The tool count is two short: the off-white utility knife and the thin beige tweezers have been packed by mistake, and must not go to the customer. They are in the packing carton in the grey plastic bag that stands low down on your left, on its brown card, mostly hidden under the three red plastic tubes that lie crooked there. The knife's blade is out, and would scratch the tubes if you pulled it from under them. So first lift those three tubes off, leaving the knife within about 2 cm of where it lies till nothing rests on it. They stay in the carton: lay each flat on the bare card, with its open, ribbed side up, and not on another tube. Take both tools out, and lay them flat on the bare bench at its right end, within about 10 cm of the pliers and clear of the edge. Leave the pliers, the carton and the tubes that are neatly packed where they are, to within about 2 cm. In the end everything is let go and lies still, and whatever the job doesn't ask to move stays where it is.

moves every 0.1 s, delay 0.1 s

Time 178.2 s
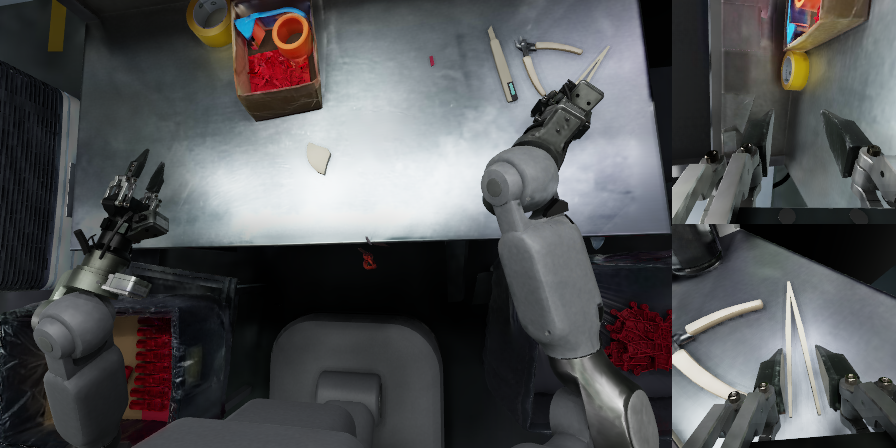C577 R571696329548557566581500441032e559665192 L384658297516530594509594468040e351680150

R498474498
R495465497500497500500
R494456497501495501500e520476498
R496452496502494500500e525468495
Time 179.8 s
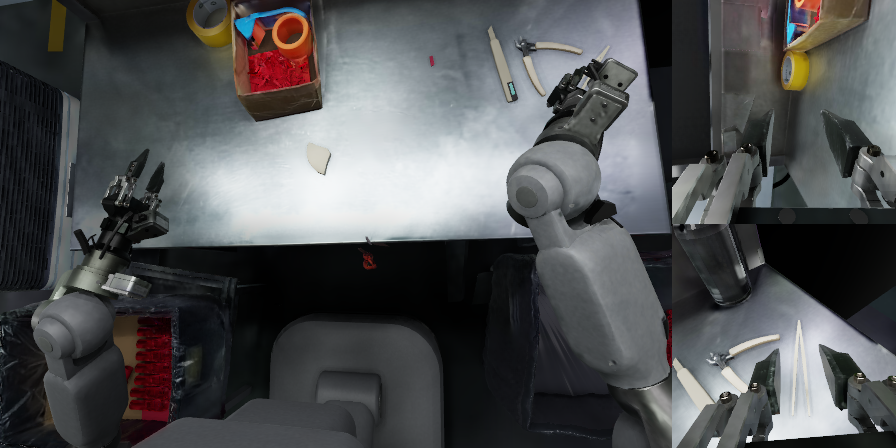C577 R569674327541558571586500450035e572649191 L384658297516530594509594468040e351680150

hold
hold
hold
hold
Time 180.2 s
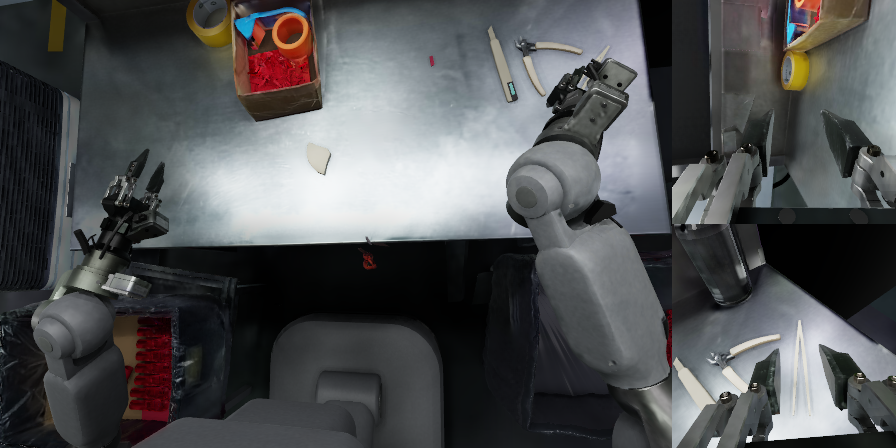C577 R569674327541558571586500450035e572649191 L384658297516530594509594468040e351680150

hold
hold
hold
hold
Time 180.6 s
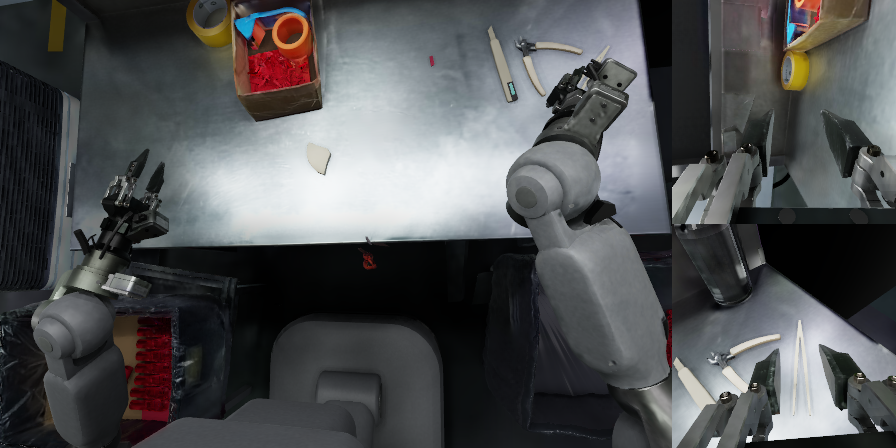C577 R569674327541558571586500450035e572649191 L384658297516530594509594468040e351680150

done
